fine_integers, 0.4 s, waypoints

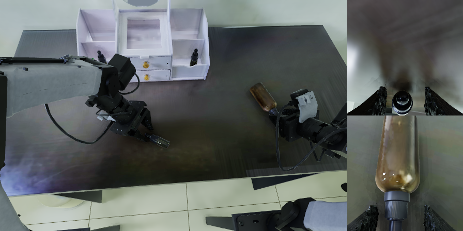R 300 -373 27, 72 25 -64, 33 -94 1, 45. L 269 35 17, -27 -49 -83, 87 -50 1, 38. Camera 54 -1 567, 44 -8 -90, -8 -100 5
29974,-37333,2743,-26952,-4704,-12577,4523,26914,3521,1726,23794,13664,-7254,3825

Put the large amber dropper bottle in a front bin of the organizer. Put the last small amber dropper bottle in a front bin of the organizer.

29958,-36994,2764,-27029,-4661,-12574,70,26805,3631,1719,23721,13762,-7236,0
